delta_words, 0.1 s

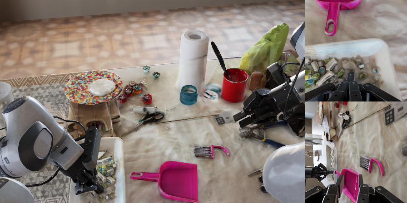R 259 757 839, -80 60 0, 60 80 7, 30. L -151 868 674, 47 88 -1, -3 1 -100, 0. Camera 887, 0 63 77, 100 0 0

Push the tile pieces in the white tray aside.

R right 0 L left 3 near 4 cw 2 open 1
